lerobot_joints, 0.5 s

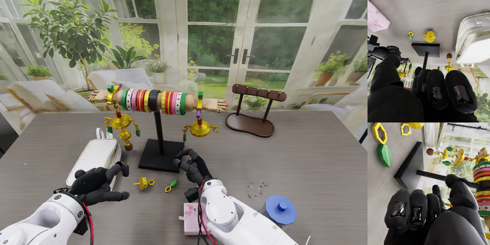R joints -72 -69 34 -74 18 -8 -29, 509 15 118, 35 92 16, -87 26 43, 27, tips -18 -133 206, -7 -161 199, -10 -117 108, 4 -115 106, 15 -113 97. L joints 121 -49 -82 -129 52 16 -10, 368 159 179, 20 -65 -73, 97 21 8, 46, tips -27 131 200, -11 175 192, -8 129 111, 4 125 96, 20 119 86. Camera 87 -21 690, 73 2 -68, 2 -100 -1
{"right_j1.pos": -72.4, "right_j2.pos": -68.8, "right_j3.pos": 34.0, "right_j4.pos": -73.7, "right_j5.pos": 18.3, "right_j6.pos": -8.0, "right_j7.pos": -28.7, "right_grip.pos": 28, "right_thumb_x.pos": -18.3, "right_thumb_y.pos": -132.6, "right_thumb_z.pos": 205.6, "right_index_x.pos": -6.7, "right_index_y.pos": -161.4, "right_index_z.pos": 199.0, "right_middle_x.pos": -9.6, "right_middle_y.pos": -117.4, "right_middle_z.pos": 108.1, "right_ring_x.pos": 4.3, "right_ring_y.pos": -115.4, "right_ring_z.pos": 106.5, "right_little_x.pos": 15.2, "right_little_y.pos": -112.7, "right_little_z.pos": 96.5, "left_j1.pos": 121.0, "left_j2.pos": -48.8, "left_j3.pos": -82.4, "left_j4.pos": -129.5, "left_j5.pos": 52.5, "left_j6.pos": 16.4, "left_j7.pos": -10.5, "left_grip.pos": 50, "left_thumb_x.pos": -27.3, "left_thumb_y.pos": 130.8, "left_thumb_z.pos": 199.9, "left_index_x.pos": -11.3, "left_index_y.pos": 175.5, "left_index_z.pos": 192.2, "left_middle_x.pos": -8.2, "left_middle_y.pos": 128.7, "left_middle_z.pos": 110.9, "left_ring_x.pos": 4.3, "left_ring_y.pos": 125.2, "left_ring_z.pos": 96.4, "left_little_x.pos": 20.3, "left_little_y.pos": 118.6, "left_little_z.pos": 86.3}

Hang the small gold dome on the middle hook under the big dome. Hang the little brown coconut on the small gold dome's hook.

{"right_j1.pos": -70.4, "right_j2.pos": -67.4, "right_j3.pos": 30.2, "right_j4.pos": -75.1, "right_j5.pos": 11.3, "right_j6.pos": -3.8, "right_j7.pos": -29.6, "right_grip.pos": 65, "right_thumb_x.pos": -36.8, "right_thumb_y.pos": -114.6, "right_thumb_z.pos": 209.4, "right_index_x.pos": -23.0, "right_index_y.pos": -186.0, "right_index_z.pos": 206.4, "right_middle_x.pos": -9.7, "right_middle_y.pos": -117.5, "right_middle_z.pos": 108.0, "right_ring_x.pos": 4.2, "right_ring_y.pos": -115.4, "right_ring_z.pos": 106.4, "right_little_x.pos": 15.1, "right_little_y.pos": -112.8, "right_little_z.pos": 96.4, "left_j1.pos": 130.1, "left_j2.pos": -49.2, "left_j3.pos": -89.2, "left_j4.pos": -129.2, "left_j5.pos": 49.2, "left_j6.pos": 18.4, "left_j7.pos": -9.2, "left_grip.pos": 52, "left_thumb_x.pos": -27.2, "left_thumb_y.pos": 130.8, "left_thumb_z.pos": 199.9, "left_index_x.pos": -11.1, "left_index_y.pos": 175.2, "left_index_z.pos": 192.1, "left_middle_x.pos": -8.1, "left_middle_y.pos": 128.7, "left_middle_z.pos": 111.0, "left_ring_x.pos": 4.3, "left_ring_y.pos": 125.1, "left_ring_z.pos": 96.5, "left_little_x.pos": 20.2, "left_little_y.pos": 118.7, "left_little_z.pos": 86.2}
